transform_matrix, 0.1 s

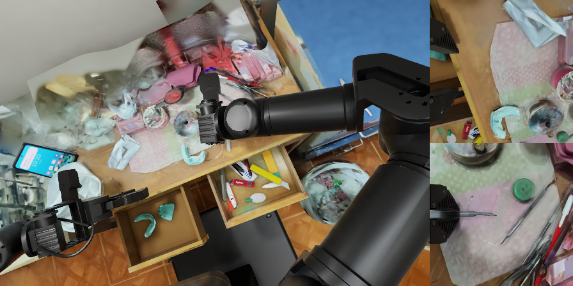R 373 -222 18, 14 -4 -99, -28 -96 0, 10. L 279 93 79, 9 -43 -90, -23 -89 40, 52. Camera 178 -237 769, 22 9 -97, -36 -92 -16
right matrix: 0.950 -0.278 0.142 0.373 -0.275 -0.961 -0.038 -0.222 0.147 -0.003 -0.989 0.018; gripper: 0.010
left matrix: 0.968 -0.233 0.092 0.279 -0.173 -0.887 -0.428 0.093 0.182 0.398 -0.899 0.079; gripper: 0.052

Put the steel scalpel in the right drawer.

right matrix: 0.950 -0.278 0.142 0.371 -0.275 -0.961 -0.038 -0.223 0.147 -0.003 -0.989 0.018; gripper: 0.000
left matrix: 0.968 -0.233 0.092 0.279 -0.173 -0.887 -0.427 0.093 0.182 0.398 -0.899 0.079
